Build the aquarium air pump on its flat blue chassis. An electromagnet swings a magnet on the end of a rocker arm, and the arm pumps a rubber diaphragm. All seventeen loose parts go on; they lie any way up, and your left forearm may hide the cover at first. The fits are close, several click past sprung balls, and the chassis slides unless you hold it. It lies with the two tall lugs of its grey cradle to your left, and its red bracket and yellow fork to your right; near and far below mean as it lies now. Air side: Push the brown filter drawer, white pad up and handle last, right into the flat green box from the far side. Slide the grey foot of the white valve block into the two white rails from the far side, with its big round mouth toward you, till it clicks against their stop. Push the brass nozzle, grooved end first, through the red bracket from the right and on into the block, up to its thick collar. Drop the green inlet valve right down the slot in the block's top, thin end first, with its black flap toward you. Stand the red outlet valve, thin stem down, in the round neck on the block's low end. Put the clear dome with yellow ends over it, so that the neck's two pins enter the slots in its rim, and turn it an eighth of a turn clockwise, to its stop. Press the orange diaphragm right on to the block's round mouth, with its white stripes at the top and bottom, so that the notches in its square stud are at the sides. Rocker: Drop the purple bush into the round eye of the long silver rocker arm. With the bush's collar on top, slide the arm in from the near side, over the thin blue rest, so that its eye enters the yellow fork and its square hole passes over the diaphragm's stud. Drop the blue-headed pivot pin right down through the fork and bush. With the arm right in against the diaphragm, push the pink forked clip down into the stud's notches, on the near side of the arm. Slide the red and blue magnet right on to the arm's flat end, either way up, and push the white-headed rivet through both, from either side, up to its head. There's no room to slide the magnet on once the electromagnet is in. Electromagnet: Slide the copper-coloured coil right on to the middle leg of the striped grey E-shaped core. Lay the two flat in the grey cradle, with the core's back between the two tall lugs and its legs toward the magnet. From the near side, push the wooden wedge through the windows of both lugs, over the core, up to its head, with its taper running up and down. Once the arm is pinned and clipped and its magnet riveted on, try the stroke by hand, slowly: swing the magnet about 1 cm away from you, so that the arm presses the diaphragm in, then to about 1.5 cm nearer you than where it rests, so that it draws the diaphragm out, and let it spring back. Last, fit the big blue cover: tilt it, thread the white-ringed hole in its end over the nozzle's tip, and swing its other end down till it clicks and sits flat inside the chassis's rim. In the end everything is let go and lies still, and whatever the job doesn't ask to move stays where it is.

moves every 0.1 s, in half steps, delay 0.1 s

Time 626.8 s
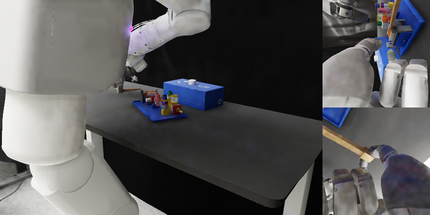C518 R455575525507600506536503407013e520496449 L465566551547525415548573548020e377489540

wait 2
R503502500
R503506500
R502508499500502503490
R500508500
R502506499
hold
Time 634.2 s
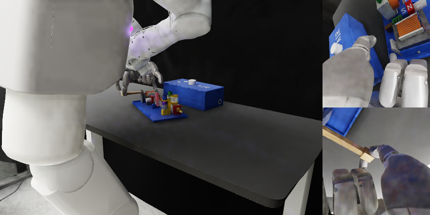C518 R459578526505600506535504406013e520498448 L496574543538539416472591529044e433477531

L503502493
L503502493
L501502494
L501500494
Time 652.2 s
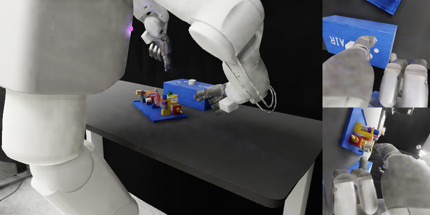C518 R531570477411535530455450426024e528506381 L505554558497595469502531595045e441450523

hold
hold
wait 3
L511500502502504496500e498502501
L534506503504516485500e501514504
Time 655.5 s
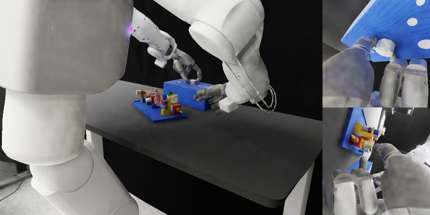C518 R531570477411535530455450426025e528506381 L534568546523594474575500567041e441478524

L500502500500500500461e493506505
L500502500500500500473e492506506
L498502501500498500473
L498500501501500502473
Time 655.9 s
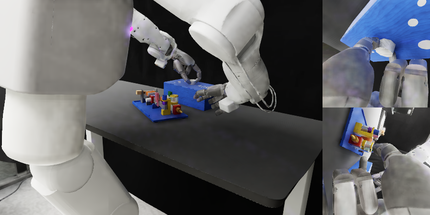C518 R531570477411535530455450426025e528506381 L534568546524594475574499567030e440479525

hold
hold
hold
hold
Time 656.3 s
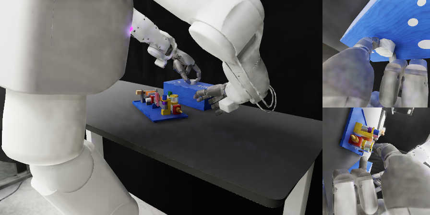C518 R531570477411535530455450426025e528506381 L534568546523594475575500567030e440478525

L500490500
L500478500
L504470502
L504468502
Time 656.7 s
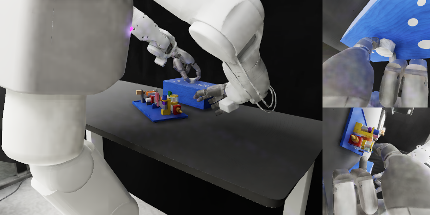C518 R531570477411535530455450426025e528506381 L534566545522594475575500566030e439476526

L501468502
L502476503e488490514
L504478502e485492513
L500476503
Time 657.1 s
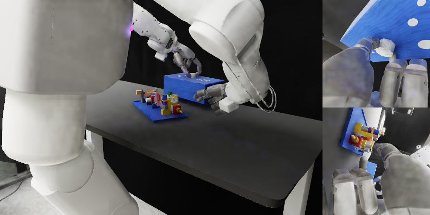C518 R531570477411535530455450426025e528506381 L534561545522594475575500566030e438472528

L502480503
L502492503
hold
hold
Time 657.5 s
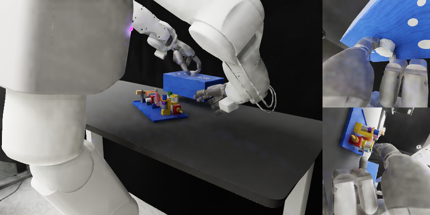C518 R531570477411535530455450426025e528506381 L534558546522594475575500566030e437470529

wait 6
L498488497
L494478492
L495474493502502499490
L495474493
L495482496
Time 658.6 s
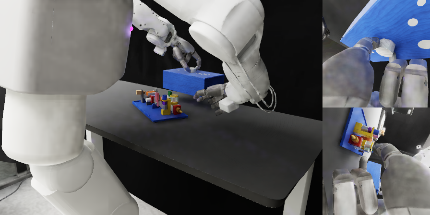C518 R531570477411535530455450426025e528506381 L533554544523594475576499566030e435466530

L495482496501500502490
L495478493
L494476495503502500490
L493476493e482482510
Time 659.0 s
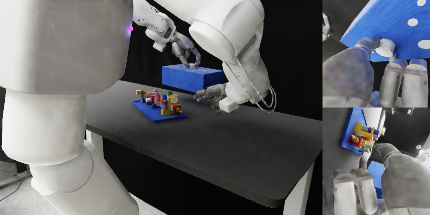C518 R531570477411535530455450426025e528506381 L532549542522594475576499565030e433461532

L493474493e482484510
L492480496501500502490
L493482493502502503490
L491482487504504502490
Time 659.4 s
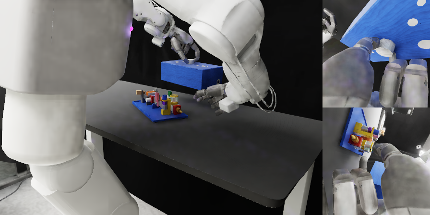C518 R531570477411535530455450426025e528506381 L530544541521595476577499564030e431457533

L488480486
L488480486503502500490
L489480488
L493484490501502502490
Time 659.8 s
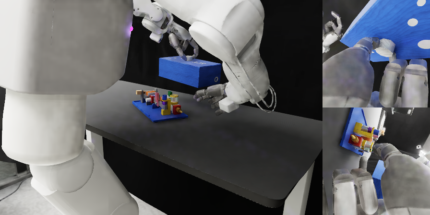C518 R531570477411535530455450426025e528506381 L527540537519596478578498562030e428451533

L491490487502504503490
L483494480504504502490
L483494480504504502490
L485492482504504502490
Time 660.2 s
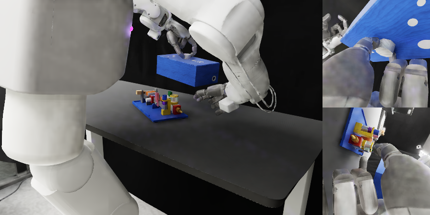C518 R531570477411535530455450426025e528506381 L525538533517596479580498560030e427448533

L485494482504504502490
L488494486
L487498485503504500490
L485502482504504502490
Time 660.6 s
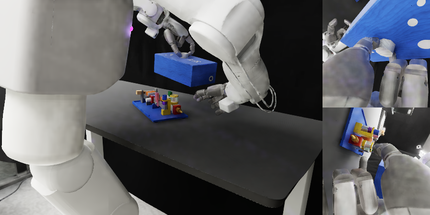C518 R531570477411535530455450426025e528506381 L522537529516597481582498557030e426445533

L485502479504504502490
L485500479504504502490
L483500480504504502490
L487500485
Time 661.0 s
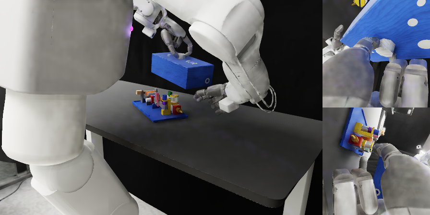C518 R531570477411535530455450426025e528506381 L518537524513598483584498554030e425442533

L489500484503504500490
L485502479504504502490
L483502480504504502490
L483500480504504502490
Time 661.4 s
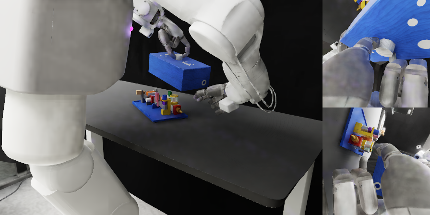C518 R531570477411535530455450426025e528506381 L515537520512598484585498552030e424440532

L485500479504504502490
L489502484
L487502485503504500490
L483500480504504502490
